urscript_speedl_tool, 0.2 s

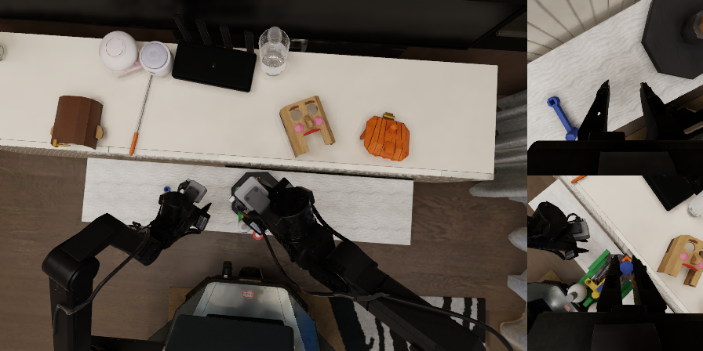R -22 633 5, -52 68 52, 71 1 71, 13. L -174 917 -28, 32 86 39, 85 -8 -52, 37. Camera 870, -1 100 5, 100 1 0

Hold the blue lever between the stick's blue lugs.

speedl(in_tool([0.000, 0.000, 0.000, 0.00, 0.00, 0.00]), a=5) # right
rq_move(255) # right
speedl(in_tool([-0.071, -0.032, 0.007, 0.40, -0.18, -0.55]), a=5) # left
rq_move(159) # left
